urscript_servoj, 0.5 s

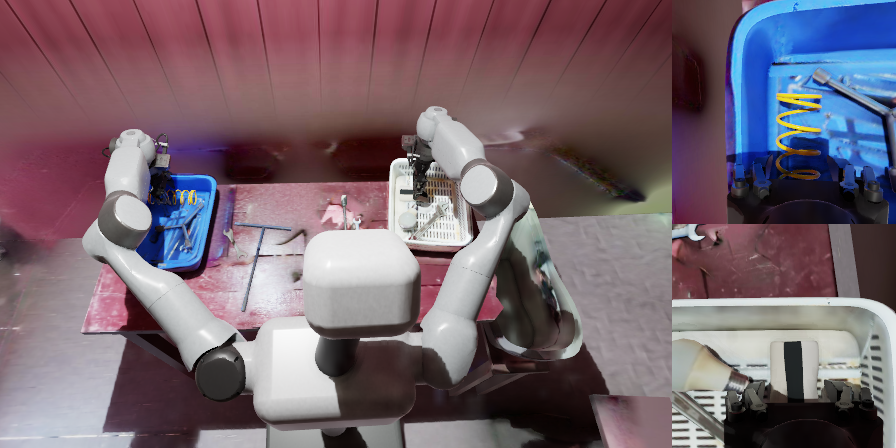R joints 59 64 -126 59 59 -15 -70, 612 -309 40, -1 1 -100, 99 -14 -1, 70. L joints 120 53 -47 -50 -46 -16 60, 621 507 48, 17 -1 -99, -98 6 -17, 64. Camera -178 12 1158, 51 -4 -86, -5 -100 1
servoj([1.0360, 1.1233, -2.1906, 1.0299, 1.0327, -0.2648, -1.2135]) # right
rq_move(56) # right
servoj([2.1019, 0.9217, -0.8242, -0.8688, -0.8102, -0.2714, 1.0424]) # left
rq_move(74) # left

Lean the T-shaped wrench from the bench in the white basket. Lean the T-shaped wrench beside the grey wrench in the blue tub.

servoj([1.2638, 1.1562, -2.1579, 1.2169, 0.9217, -0.0570, -1.3039]) # right
rq_move(91) # right
servoj([1.7397, 0.9233, -0.7533, -1.3384, -0.5321, -0.3460, 0.9439]) # left
rq_move(102) # left
